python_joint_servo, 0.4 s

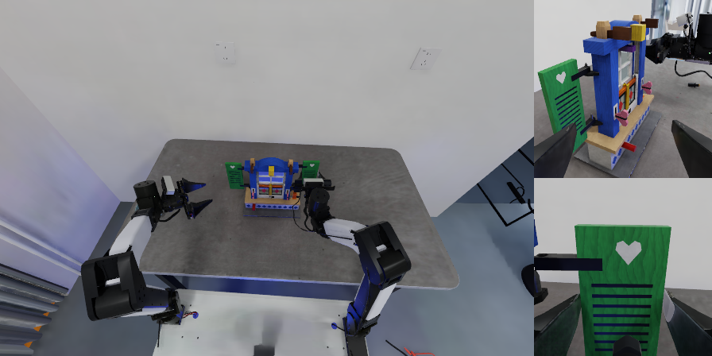R joints 25 102 50 52 22 -1, 488 -155 211, 100 4 -4, 4 -100 2, 64. L joints 17 78 46 3 76 29, 344 231 243, 49 -86 -14, -87 -50 1, 75. Camera -105 -5 890, 64 3 -77, 5 -100 1
right.servo_j([0.435, 1.776, 0.874, 0.913, 0.381, -0.014])
right.gripper.move(0.064)
left.servo_j([0.294, 1.367, 0.808, 0.049, 1.321, 0.507])
left.gripper.move(0.075)

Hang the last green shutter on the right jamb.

right.servo_j([0.461, 1.783, 0.878, 0.956, 0.433, -0.011])
right.gripper.move(0.023)
left.gripper.move(0.076)
